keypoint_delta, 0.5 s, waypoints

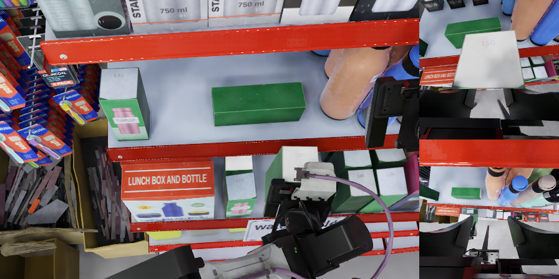R 277 589 287, -9 56 82, 99 1 11, 87. L 155 814 240, 1 36 93, 100 5 -3, 60. Camera 884, 0 93 38, 100 0 0

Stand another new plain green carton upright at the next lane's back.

R500500500 L527647524450514497527522489
